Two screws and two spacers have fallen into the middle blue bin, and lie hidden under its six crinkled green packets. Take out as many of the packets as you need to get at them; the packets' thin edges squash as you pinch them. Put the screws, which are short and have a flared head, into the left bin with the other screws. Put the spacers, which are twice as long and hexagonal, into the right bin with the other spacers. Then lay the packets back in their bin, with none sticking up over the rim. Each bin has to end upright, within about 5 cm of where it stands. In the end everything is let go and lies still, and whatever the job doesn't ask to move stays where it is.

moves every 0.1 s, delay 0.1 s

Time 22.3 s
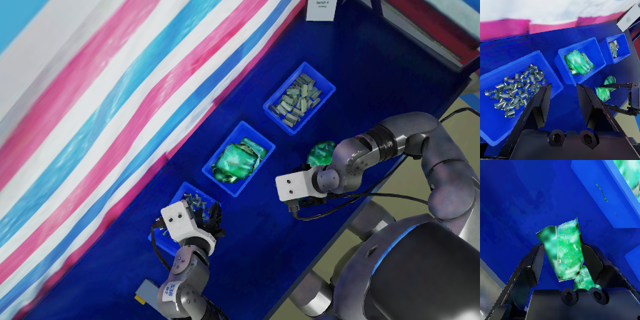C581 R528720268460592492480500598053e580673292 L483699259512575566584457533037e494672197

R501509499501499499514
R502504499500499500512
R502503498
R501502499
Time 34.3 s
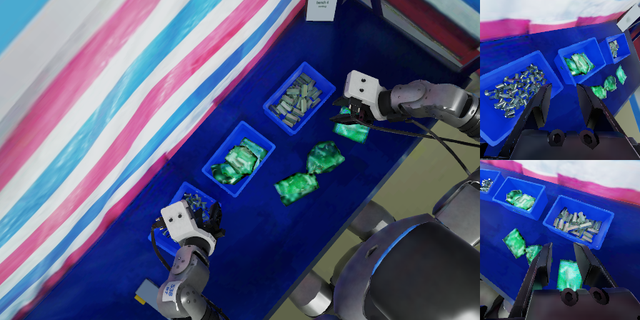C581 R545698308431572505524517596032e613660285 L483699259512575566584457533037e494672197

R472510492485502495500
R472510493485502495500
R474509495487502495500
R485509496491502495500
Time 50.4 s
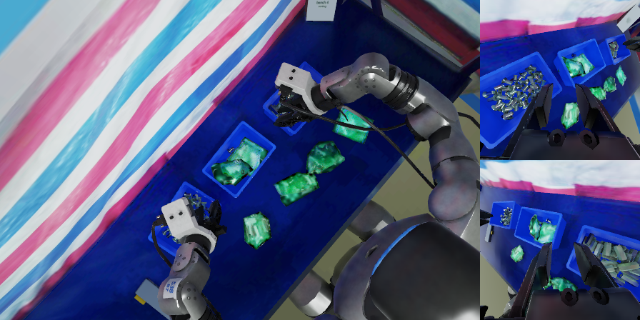C581 R515700302437576483530544584033e580665297 L484699260512575565584457533033e493669195

R477510470490501490496
R477511469490501490500
R476510469491501490500
R478515471491501490500
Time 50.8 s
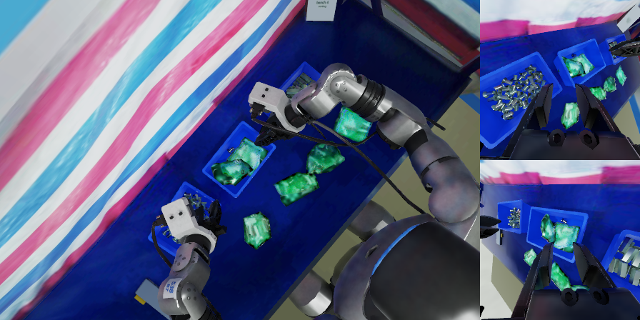C581 R506703291445580474536550578029e568667294 L484699260512575565584457533033e493669195

R478519472491501491500
R482519478493501492500
R490525487497501495500
R496530494
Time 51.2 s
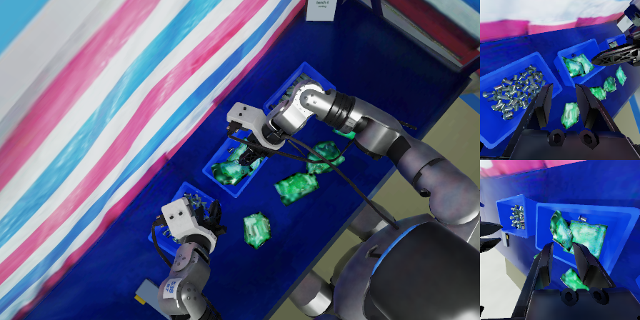C581 R500709283452581467543554572029e560668290 L484699260512575565584457533033e493669195

R498529494
R498525493
R496515489
R494507488
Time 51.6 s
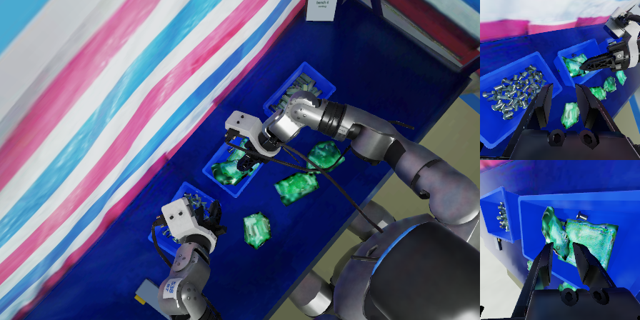C581 R499717282451581468543555572029e559669288 L484699260512575565584457533033e493669195

R498505488501498499495
R500505490501497498495
R501503492500497498473
R501502493500497498476
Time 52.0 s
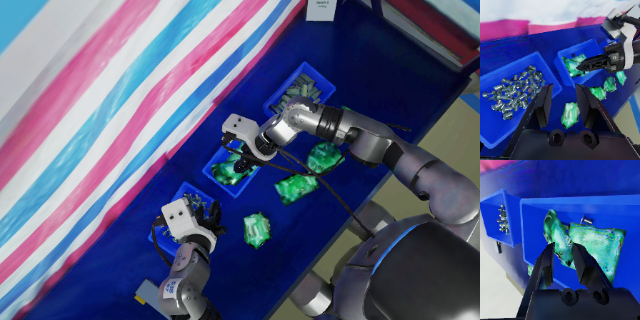C581 R497718280450581469543554572018e558670287 L484699260512575565584457533033e493669195

R501501496500498498489
R502500498501499498491
R503497498501499498491
R502493498501498498491
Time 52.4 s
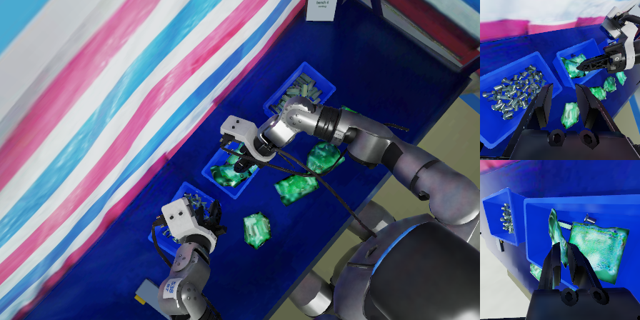C581 R497716279451581468542555572009e557669287 L484699260512575565584457533033e493669195

R502489498
R502486498
R500481498
R499477497
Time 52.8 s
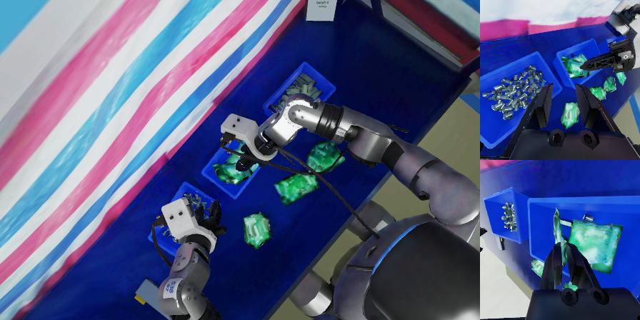C581 R498713280453582468544553573006e557668288 L484699260512575565584457533033e493669195

R499471498500492501495e492490502
R499464498500485502500e486478505
R500462499500481501500
R504466499500480499500
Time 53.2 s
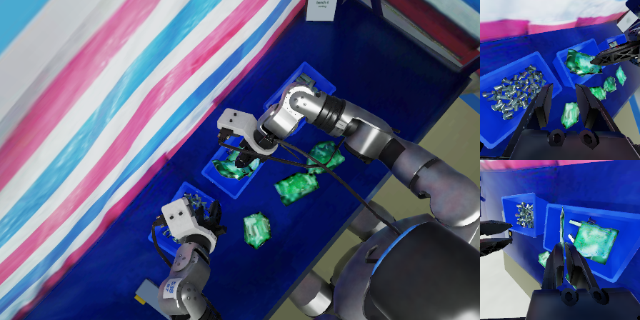C581 R497703280455581464535554577005e555663289 L484699260512575565584457533033e493669195

R506468500500480498496
R507470500501480498496
R507484501501487497496
R506497501501494497496
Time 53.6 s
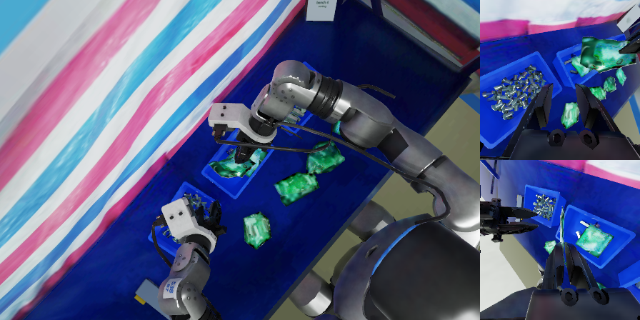C581 R498689280464581454515554583005e549649291 L484699260512575565584457533033e493669195

R503503500
hold
hold
hold
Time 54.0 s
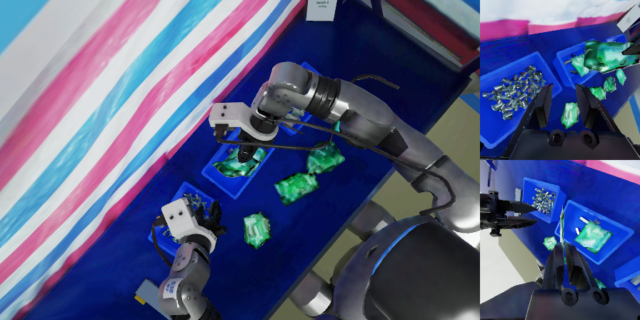C581 R499690280466581453515554582005e549647291 L484699260512575565584457533033e493669195

hold
hold
hold
hold
